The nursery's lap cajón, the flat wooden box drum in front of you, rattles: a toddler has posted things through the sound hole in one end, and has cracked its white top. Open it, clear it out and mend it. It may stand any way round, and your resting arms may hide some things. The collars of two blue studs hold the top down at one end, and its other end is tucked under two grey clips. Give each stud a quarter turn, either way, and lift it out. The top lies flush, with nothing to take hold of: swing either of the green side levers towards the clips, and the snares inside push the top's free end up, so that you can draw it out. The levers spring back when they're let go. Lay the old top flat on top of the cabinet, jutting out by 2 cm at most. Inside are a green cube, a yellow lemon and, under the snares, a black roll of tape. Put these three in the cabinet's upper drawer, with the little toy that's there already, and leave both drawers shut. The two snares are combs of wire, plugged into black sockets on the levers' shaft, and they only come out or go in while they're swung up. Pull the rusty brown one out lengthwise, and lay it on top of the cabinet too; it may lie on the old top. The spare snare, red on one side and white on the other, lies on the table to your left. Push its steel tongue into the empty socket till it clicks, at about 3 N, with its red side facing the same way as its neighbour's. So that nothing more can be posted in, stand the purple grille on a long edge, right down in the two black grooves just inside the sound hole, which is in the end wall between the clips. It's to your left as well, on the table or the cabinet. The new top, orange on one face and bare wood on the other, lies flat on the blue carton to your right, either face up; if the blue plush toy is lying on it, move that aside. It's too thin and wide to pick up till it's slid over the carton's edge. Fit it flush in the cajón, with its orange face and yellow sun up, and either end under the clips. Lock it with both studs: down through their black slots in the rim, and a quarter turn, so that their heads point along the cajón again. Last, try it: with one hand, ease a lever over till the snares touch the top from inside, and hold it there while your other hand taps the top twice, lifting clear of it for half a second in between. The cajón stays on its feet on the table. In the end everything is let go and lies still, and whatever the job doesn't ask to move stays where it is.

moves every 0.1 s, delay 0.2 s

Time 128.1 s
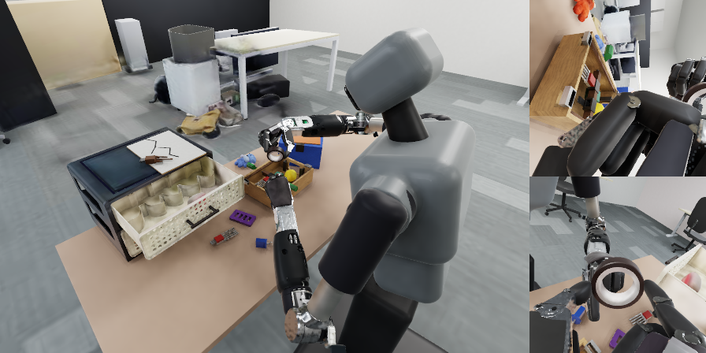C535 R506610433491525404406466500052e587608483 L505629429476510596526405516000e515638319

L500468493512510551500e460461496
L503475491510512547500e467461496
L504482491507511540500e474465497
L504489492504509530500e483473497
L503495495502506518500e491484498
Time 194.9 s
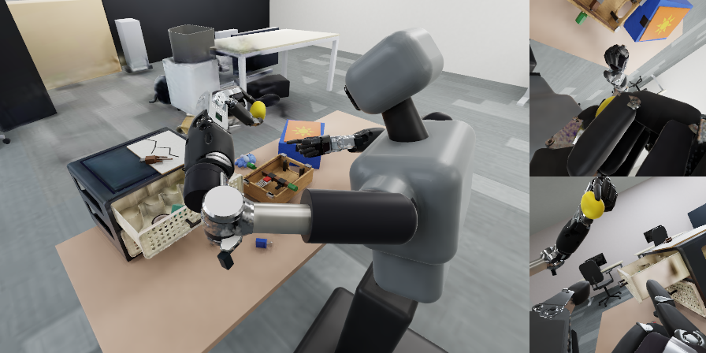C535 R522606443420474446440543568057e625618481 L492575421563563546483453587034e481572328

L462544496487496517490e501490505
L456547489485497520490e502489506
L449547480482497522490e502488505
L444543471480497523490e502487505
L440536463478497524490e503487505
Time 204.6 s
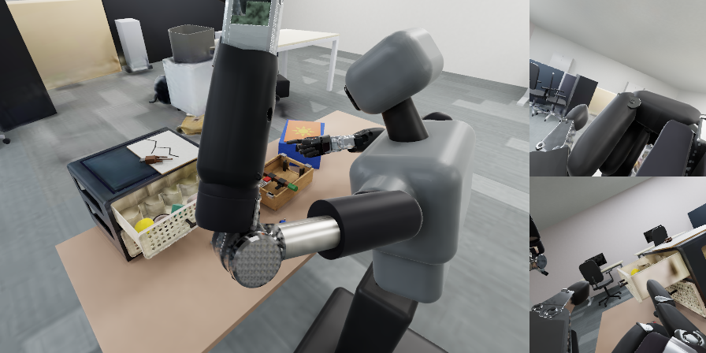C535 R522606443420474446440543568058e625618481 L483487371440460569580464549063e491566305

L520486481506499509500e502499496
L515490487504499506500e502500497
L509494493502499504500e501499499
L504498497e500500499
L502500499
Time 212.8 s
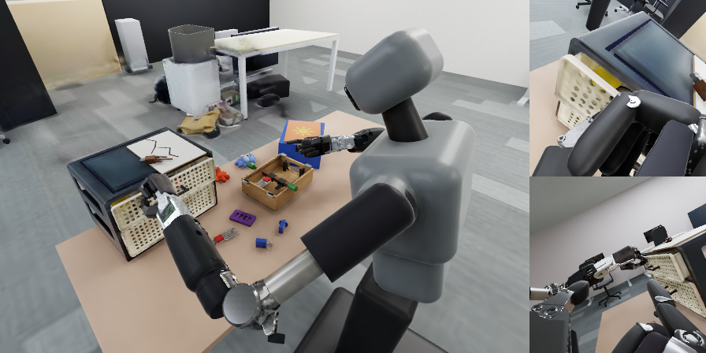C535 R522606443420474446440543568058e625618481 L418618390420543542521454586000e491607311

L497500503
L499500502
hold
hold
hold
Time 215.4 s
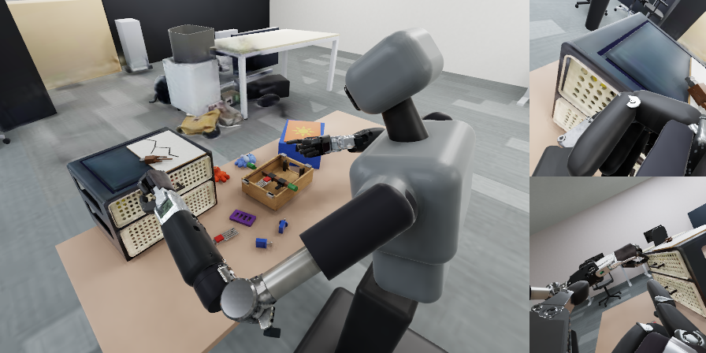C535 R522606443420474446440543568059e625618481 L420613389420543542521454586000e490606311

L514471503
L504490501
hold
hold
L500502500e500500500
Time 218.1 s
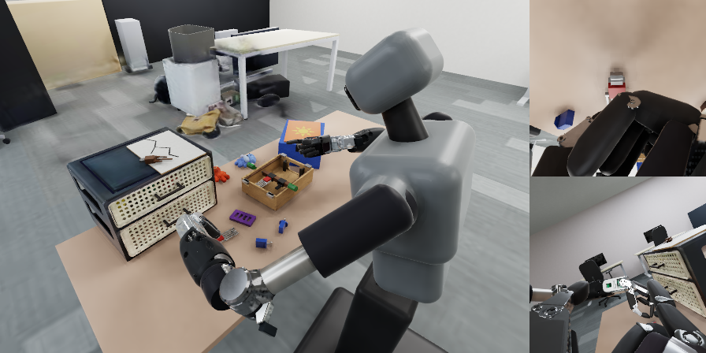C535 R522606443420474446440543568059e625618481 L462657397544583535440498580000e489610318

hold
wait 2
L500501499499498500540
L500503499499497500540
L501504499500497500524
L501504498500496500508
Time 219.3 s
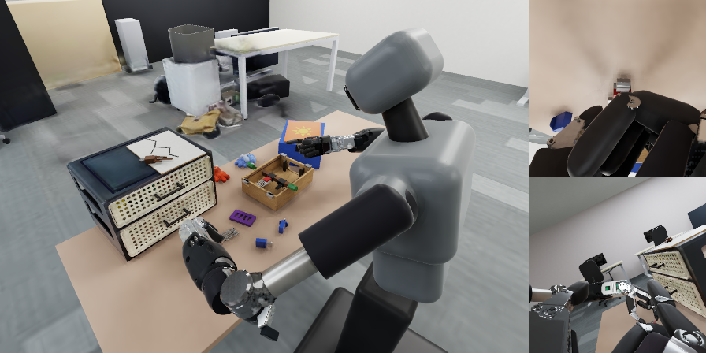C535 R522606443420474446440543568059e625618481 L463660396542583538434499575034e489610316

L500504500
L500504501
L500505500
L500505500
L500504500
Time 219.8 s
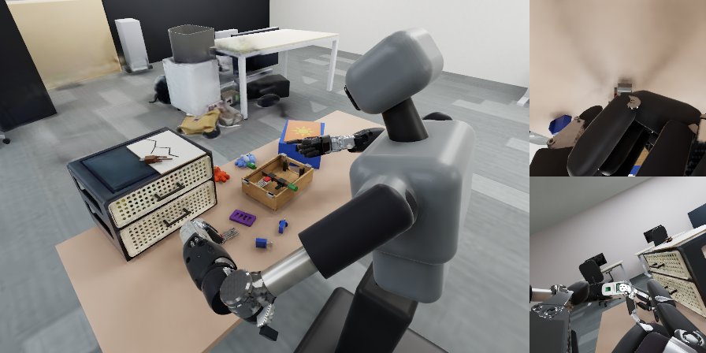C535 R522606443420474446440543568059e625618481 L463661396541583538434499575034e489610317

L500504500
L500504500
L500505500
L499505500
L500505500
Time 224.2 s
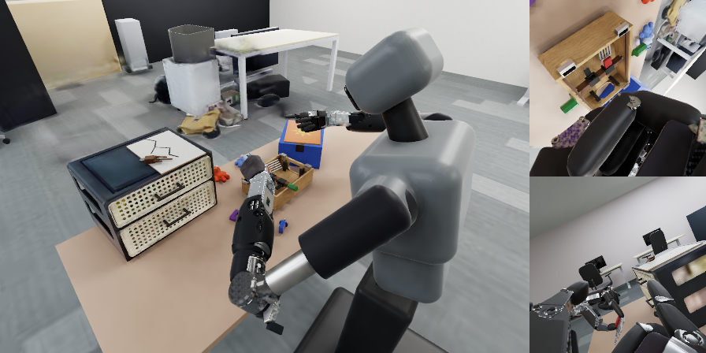C535 R522595468420474445440543567059e629608484 L502617431507550586451426547020e492619323

L507489499505499501490e501502501
L501498500
hold
hold
hold
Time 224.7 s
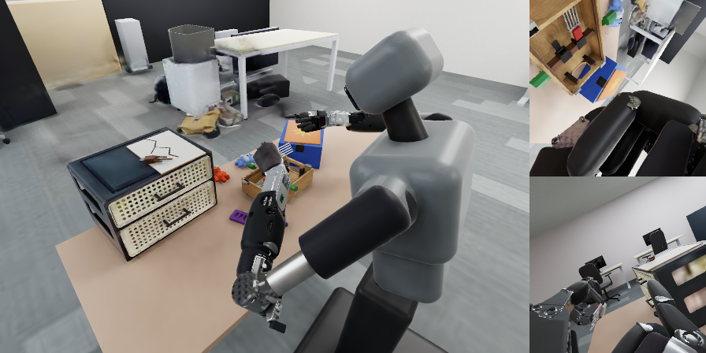C535 R522595468420474445440543567059e629610483 L507609431504540592453420537020e493621324

R499504496500500499500e499504499
R497516483498500496500e497517495
R496528468496500493500e495532489
R497532457495501492500e494543482
R500528454495502493500e494548474
R503520457495503495500e496547469
R505511465495505497500e498541467
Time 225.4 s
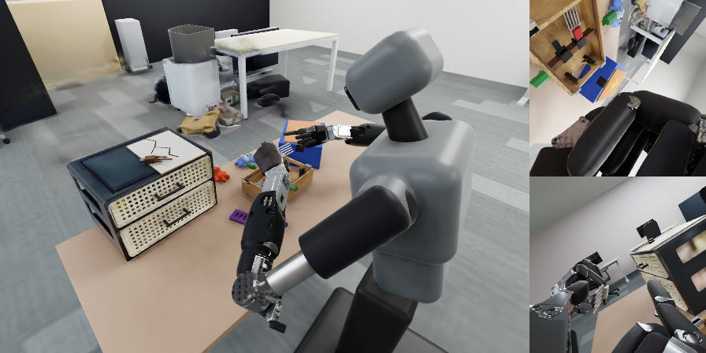C535 R520608452416481449447553566059e627623477 L507609431504540592453420537020e493621324

R506504475495506498500e499531471
R504501486497504499500e500518481
R502501495e500507492
hold
hold
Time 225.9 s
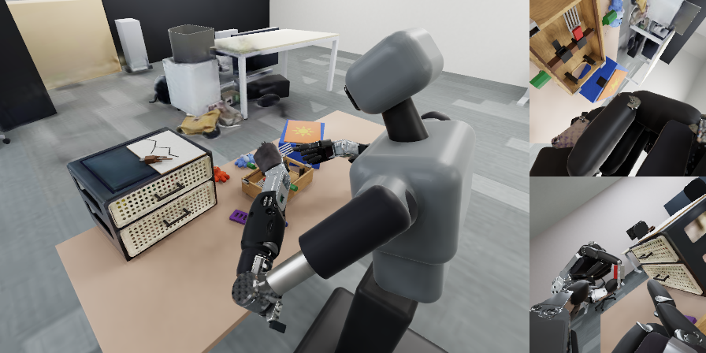C535 R522610441412481456454559567059e625638466 L507609431504540592453420537020e493621324

hold
hold
R497499498500501500474
R493498496500501501474
R491498495501501502489
R492499496
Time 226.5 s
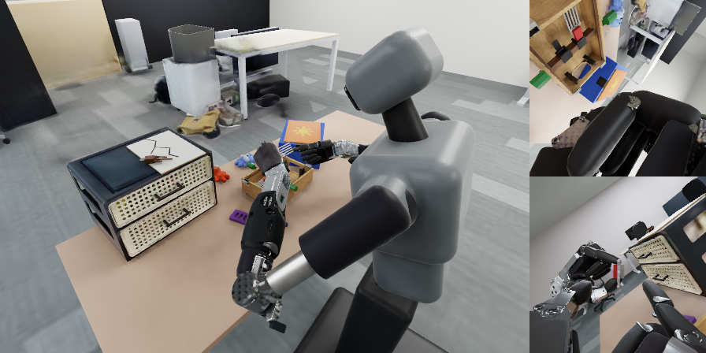C535 R521610440412480457454559567044e624639465 L507609431504540592453420537020e493621324

R493499496
R493499497500501501500
R494500498
R495500498501501500500
R495500498
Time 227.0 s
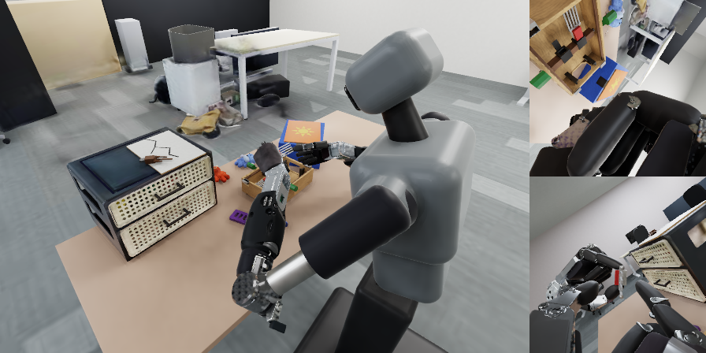C535 R517609438412479458454557568037e619641464 L507609431504540592453420537020e493621324

R495500498500501501500
R495500498
R495500498500501500500
R495500498
R496500498501501501500e494506493
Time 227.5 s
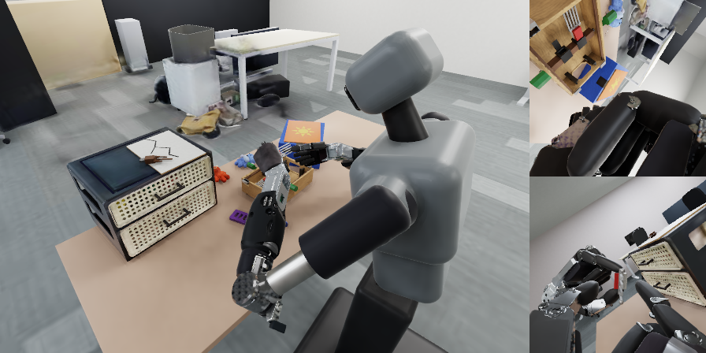C535 R515609437411478460455556569037e616642463 L507609431504540592453420537020e493621324

R496500498e495507492
R496500499
R495500499
R495500499501501500500
R497500499
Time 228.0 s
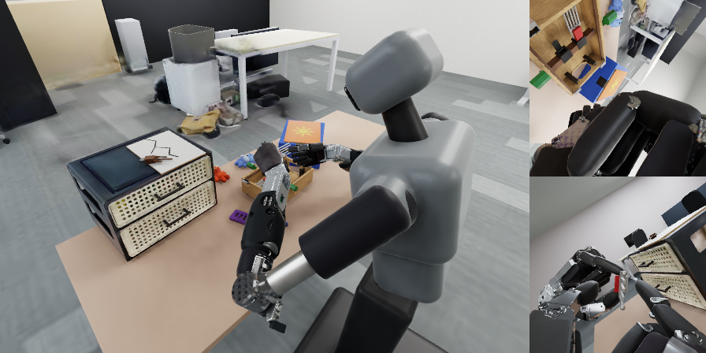C535 R513608436411477460455555570037e614644461 L507609431504540592453420537020e493621324

Re498504494
Re499504495
hold
hold
R499501500499501500466
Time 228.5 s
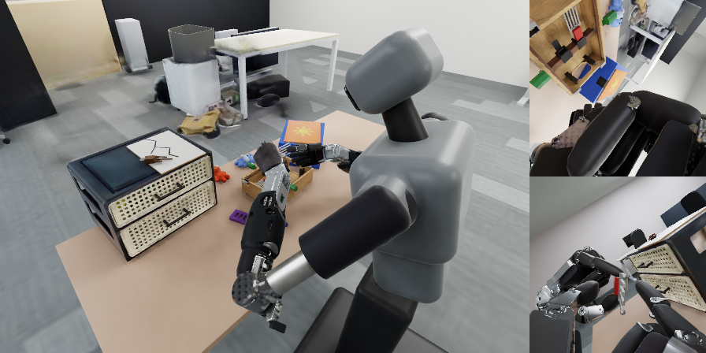C535 R512608435411478460455554571037e613645460 L507609431504540592453420537020e493621324

R499501500500500500466
hold
hold
hold
hold
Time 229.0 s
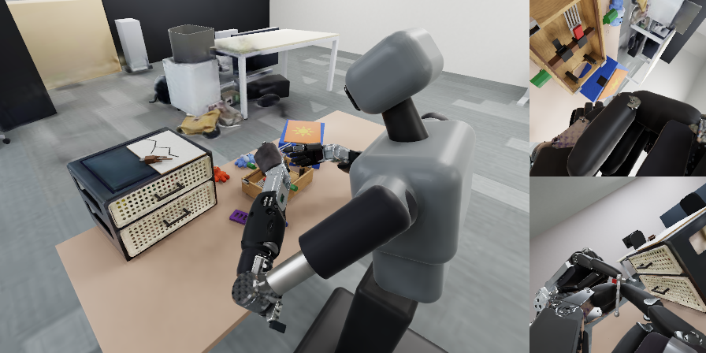C535 R512608436411477461455554571002e613645460 L507609431505540591453420538020e493621324

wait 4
L499499500500500500528
L499499500500500500528
L499499500500500500517
L501500500500500500506
hold
hold
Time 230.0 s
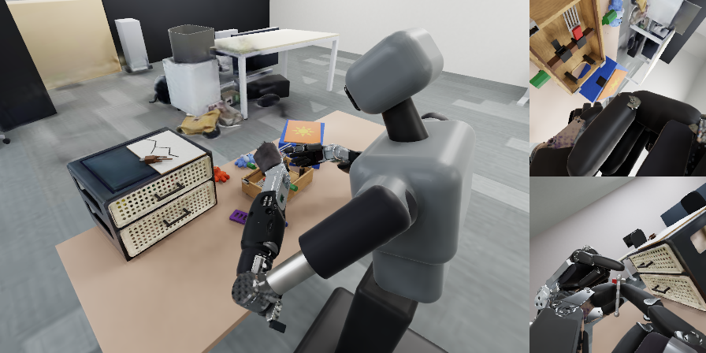C535 R512608435411478460455554571002e613645460 L507609431504540592453420537033e493621324

L501497494
L501495489
L500494487
L501494487
L501494488
L500495489
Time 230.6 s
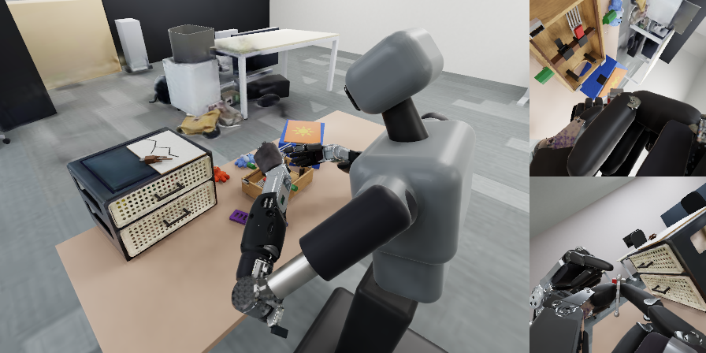C535 R512608435411478461455554571002e613645460 L507607426504540592453420537033e493620320

L500496491
L513484490
L525473488
L518480493
L505494498
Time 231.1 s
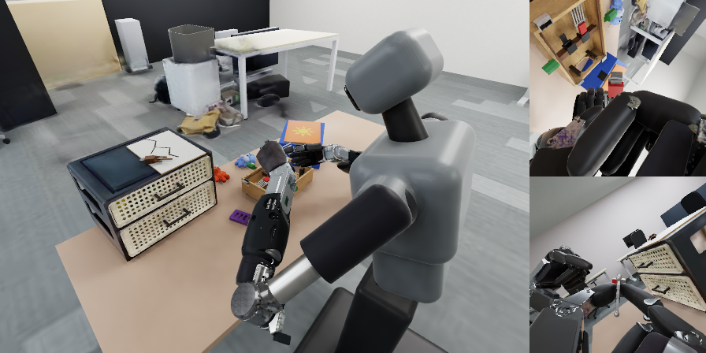C535 R512608435411478461455554571002e613645460 L511602421504541591452420537033e493618317

hold
hold
R498501499501499500500e499496505
R492504499504495500500e494485521
R484508503508490500500e489468538
R480508517512491500500e487452548
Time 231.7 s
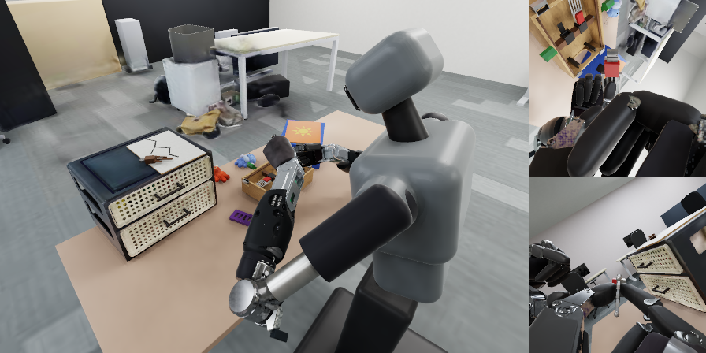C535 R511609435412478457453553570002e611639465 L513598420504540592453420537033e492617318

R480502537514495500500e490440548
R482492555514500502500e495433542
R488480565513505504500e501436531
R494475561511506505500e505448519
R499480541507505504500e505468510
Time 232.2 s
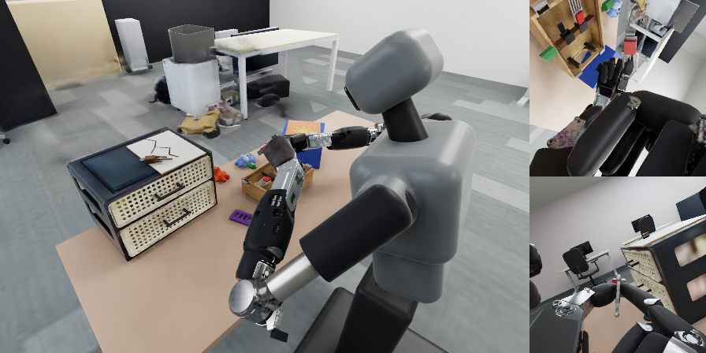C535 R502607456416486448447536577002e608616484 L513598420504540592453420537033e493617318

R500492516503502501500e502488503
hold
hold
hold
hold
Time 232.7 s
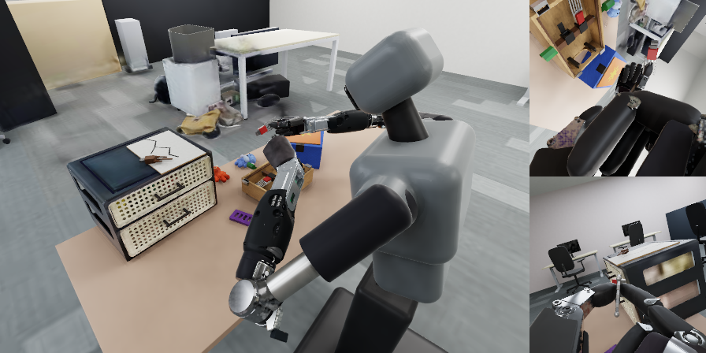C535 R502602467414486451449529581002e609604488 L513598420504540592453420537033e493617318

R499499496501498501500e498499500
R496496487505494504500e491496501
R492491474510488508500e483491501
R491489462515481511500e475485501
R492489453521475513500e470478500
R496492450526472513500e467472498
R501498450530469512500e466467495
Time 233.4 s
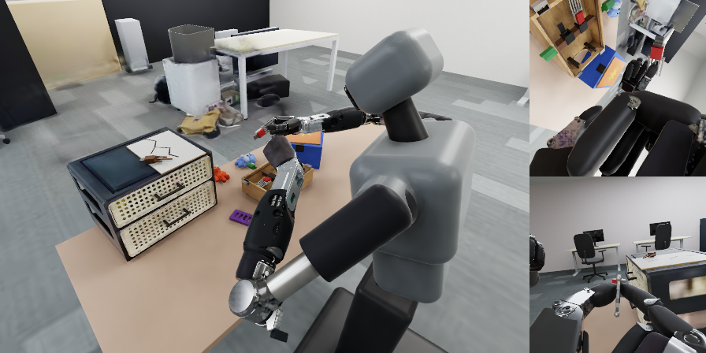C535 R499598451434488426426502567002e600597488 L513598420504540592453420537033e493617318

R507505456535467511500e467462491
R511511467538467509500e470459488
R512514482540469507500e474458485
R512514496540471504500e478458483
R510511508537476502500e484462482
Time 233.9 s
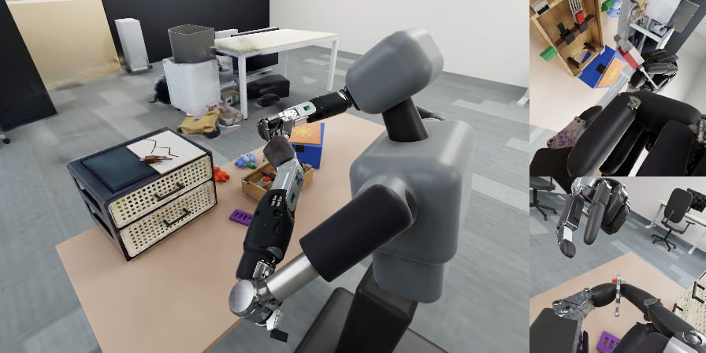C535 R503602432486539409407463499002e585579483 L513598420504540592453420537033e493617318

R507506515532482501500e489468484
R505502516525488500500e493476487
R502500511515493500500e497485492
R501500504506497500500e498494496
hold
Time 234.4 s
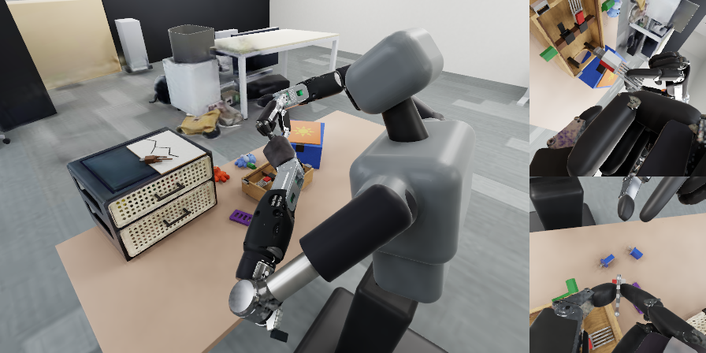C535 R507606437509578438414474455002e579564477 L513598420504540592453420537034e492617318

hold
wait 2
L496483505
L492467509
L489458512
L489459512
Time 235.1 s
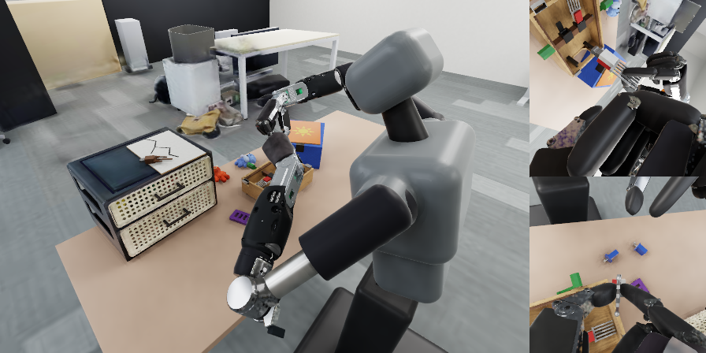C535 R507606438510580440415476453002e579563476 L512594421505541591453421538034e491615320

L489458511
L489458511
L494475507
L498493502
hold
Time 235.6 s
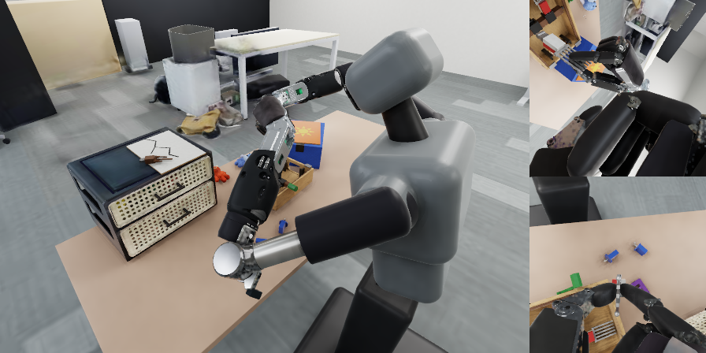C535 R507606438510580440415476453002e579563476 L507573427505540592453420537034e484606332

hold
L499503502498500499500e499497500
L496512505491501497500e497491500
L492523507484501494500e495484499
L487531506478500490500e494477497
L481534503474499488500e494472496
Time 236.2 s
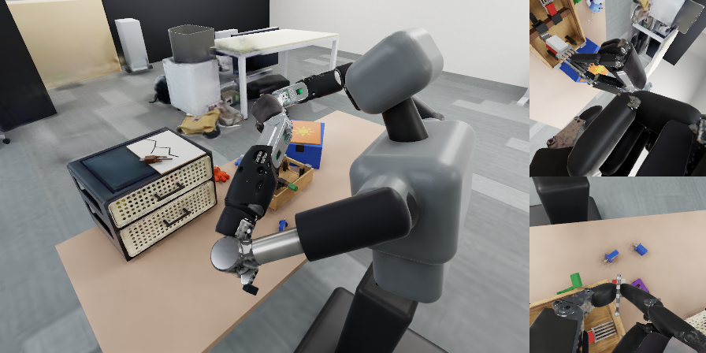C535 R507606438510580440415476453002e579563476 L506579428508551586450428548034e483602332

L476532498473497486500e495469494
L472527492474494485500e496468493
L470519488477492484500e498470492
L470512486480491484500e500472492
L473506486485491486500e501476492
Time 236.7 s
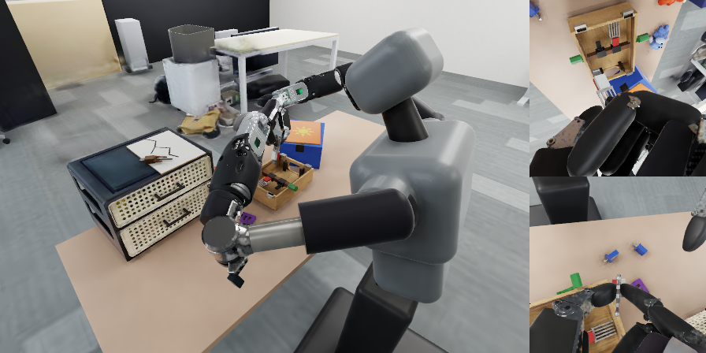C535 R507606438510580440415476453002e579563476 L494594426524580554432474568034e481588329

L478501488490492489500e502482493
L486499492494495494500e501490496
L494499497498498498500e500496499
hold
hold
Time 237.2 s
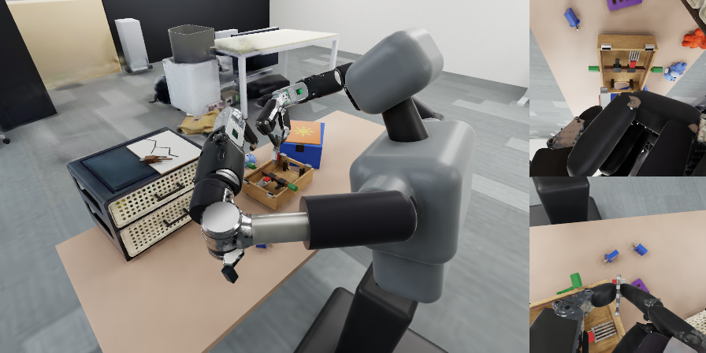C535 R507606438510580440415476453002e579563476 L485595421533584543422498563034e481580328

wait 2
L509507510499506496500e498502512
L529522529495519488500e495506538
L546532540492528484500e496507558
L539525532493523488500e500504549
L517510514496510496500e501501523
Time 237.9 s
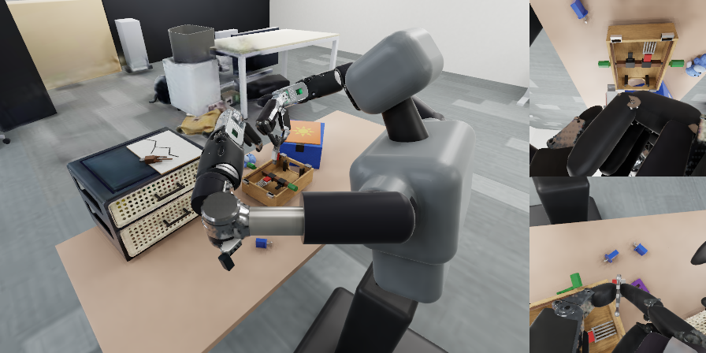C535 R507606438510580440415476453002e579563476 L496603430554580528440513579034e480581335

L503502503
hold
hold
hold
L503503502501500499505
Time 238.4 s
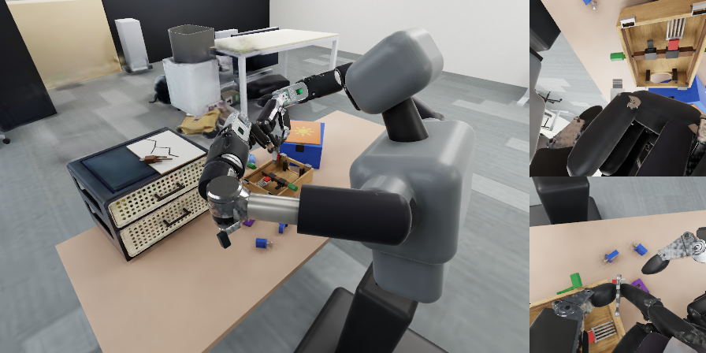C535 R507606438510580440415476453002e579563476 L500606434559578520448518584034e480582345

L505506503502500499505
L507507503502500499505
L506505503502500499505
L505505503502500499500e500496500
L505505502502501499500e500494500
L504504501
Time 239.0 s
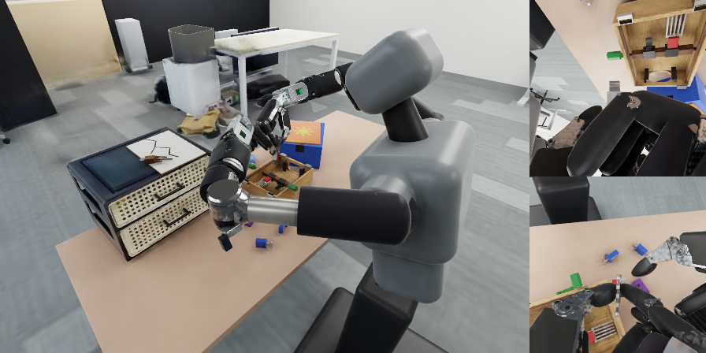C535 R507606438510580440415476453002e579563476 L502609436560576523448515584035e480584346

L504504502501500499500
L504504502
L504504501501500499500
L504503501
L504503501501501499500
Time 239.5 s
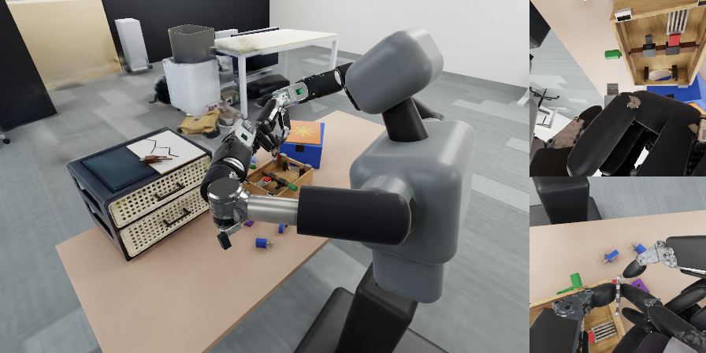C535 R507606438510580440415476453002e579563476 L504611436560576525448514584035e480583346

L504502502
L503502502502500499500
L503503502
L504503501e500496501
L504502501e500495501
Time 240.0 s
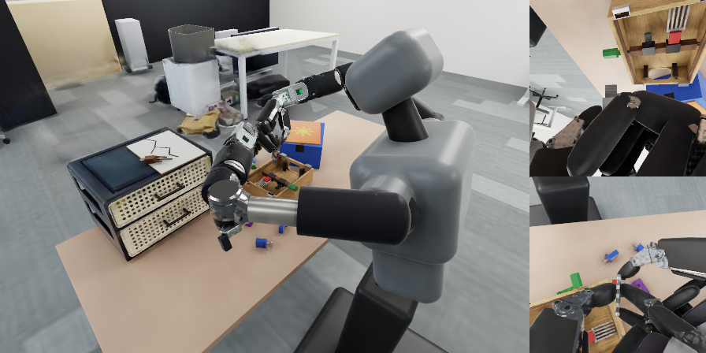C535 R507606438510580440415476453002e579563476 L505612437561575526448513584035e480585346

L503502501501501500500
L503503501
L504503501
L503501501
L502501500
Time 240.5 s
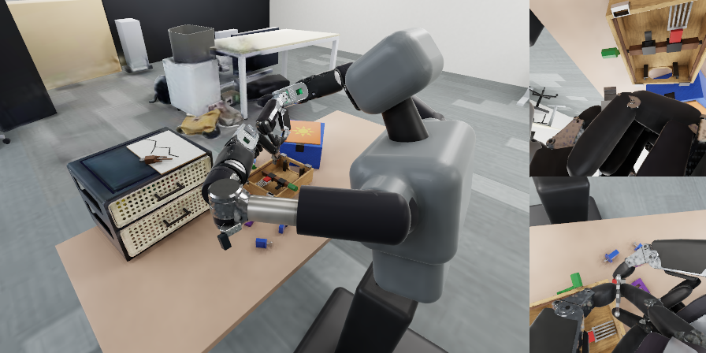C535 R507606438510580441415476453002e579563476 L506613438561574527448512585035e480584347

L502501500
L502501500
L502501500
hold
L501500500501500499462
L501500500501500499462
L498499501501499500489
L498498501500499501490
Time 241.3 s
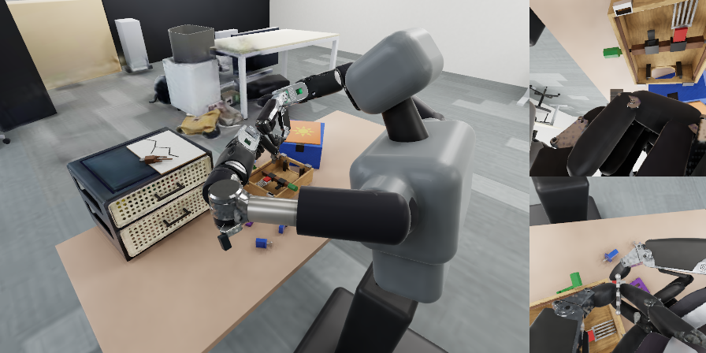C535 R507606438510580441415476453002e579563476 L507614438562574526449512585018e480585347

L498499501500499500490
L498499501
L498499501
L498499501
L498499501
L498499501
L498499501
L498499501
L498499501
R500500500500500500533 L498499501
R500500500500500500533 L498499501
R500500500500500500519
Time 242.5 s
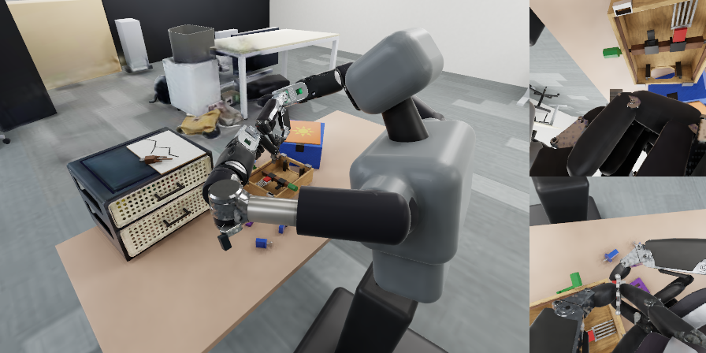C535 R507606438510580440415476453006e579563476 L507614438562574527449513585018e480585347

R500500500500500500506
hold
hold
R499485511
R498469522
R504459522
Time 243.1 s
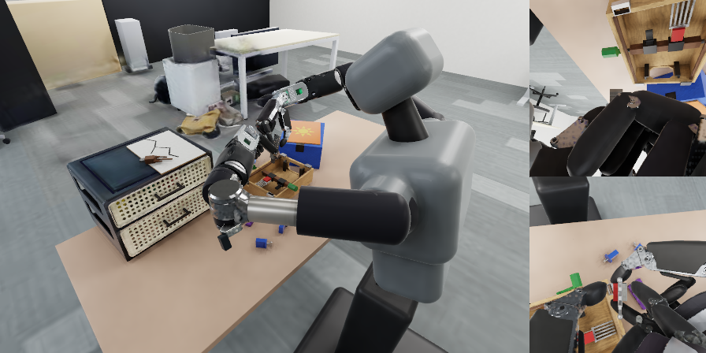C535 R508604439512579440415477452025e580562476 L506614438562574527448512585018e480585347

R512459515
R508475508
R502493503e503492497
Re500495497
hold
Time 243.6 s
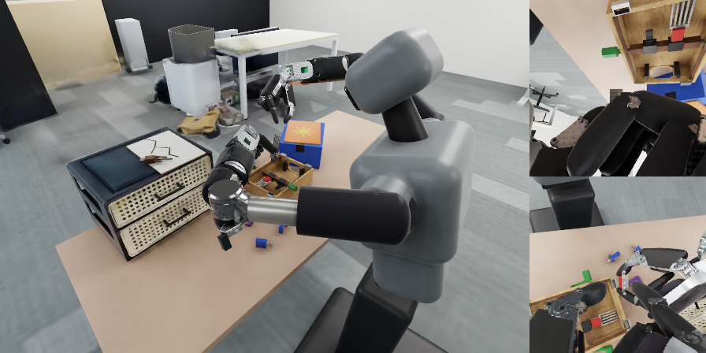C535 R510589445510579440415475453025e584558476 L506614438562574527448512585018e480585347

hold
hold
hold
hold
R501501489501497500500e498500499
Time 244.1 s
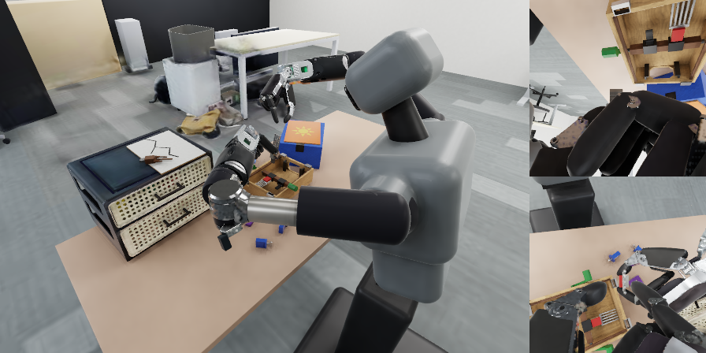C535 R510589446510580440415476453025e583557475 L506614438562574527448512585018e480585347

R505502460505489501500e492500495
R512502429510479504500e484499491
R521499412513472509500e480499488
R528495414513472514500e480499486
R530493429509476515500e484499488
R522494456505485510500e489500492
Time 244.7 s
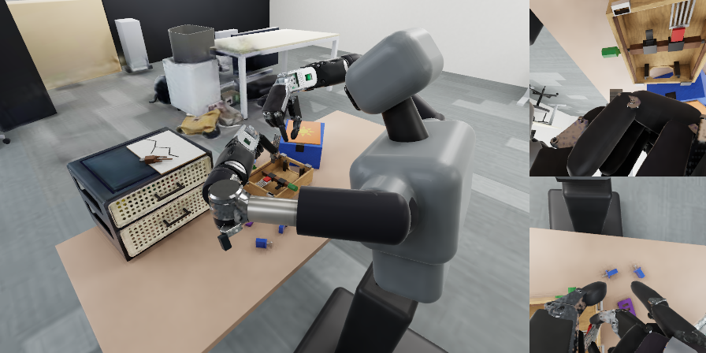C535 R516590416518590459436479426025e577557472 L506614438562574527448512585018e480585347

R509497482502494504500e495500496
R502499497
hold
hold
hold
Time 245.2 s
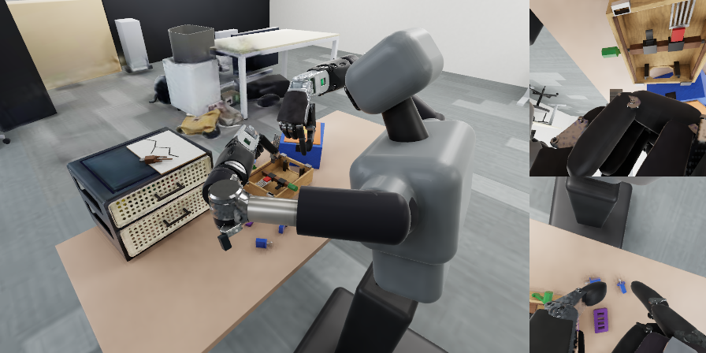C535 R523588401514594468453478414025e573558469 L506614438562574527448512585018e480585347

R499501500e499501500
R498505500e498504501
R497512501501501500500e496509502
R497518501502501500500e494514503
R496522500502501500500e492518504
R495526500502502501500e491523505
R495530499502502501500e491527505
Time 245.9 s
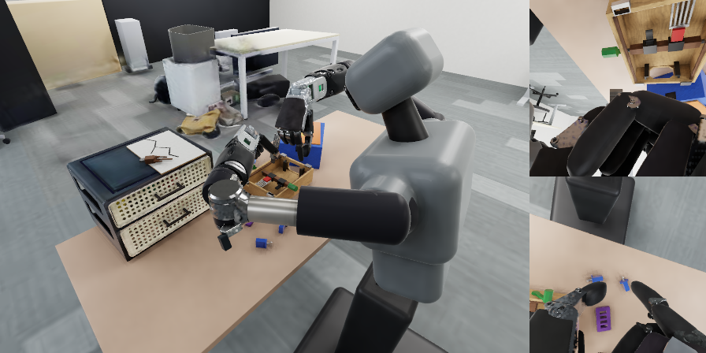C535 R521595402512595471452480414025e571563470 L506614438562574527448512585018e480585347

R496533498501502502500e491531505
R496534497500503503500e492536505
R495535495499504503500e493540504
R495535493499505504500e495543503
R495533492498506505500e498545501
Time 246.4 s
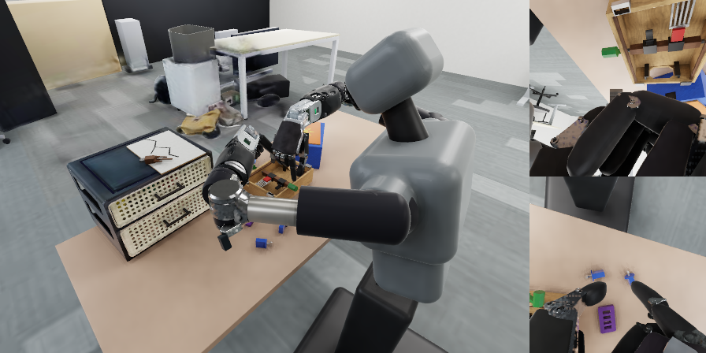C535 R518612401505596474448480417025e567580473 L506614438562574527448512585018e480585347

R495531492496508506500e501547500
R495529491495509507500e505550498
R495527491494511508500e508551495
R494524491493513508500e511550493
R493520493492515508500e515550490
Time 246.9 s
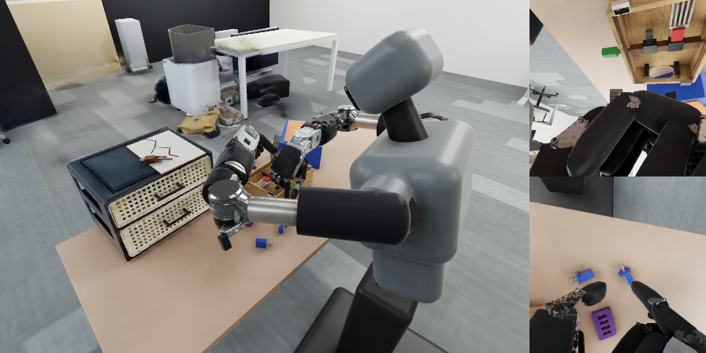C535 R514629398486594470439468427025e569604472 L506614438562574527448512585018e480585347

R493516496491516508500e518549487
R493514499491518508500e521547485
R493512502491520507500e523544482
R493510506491522506500e525540480
R494508511492523506500e527537479
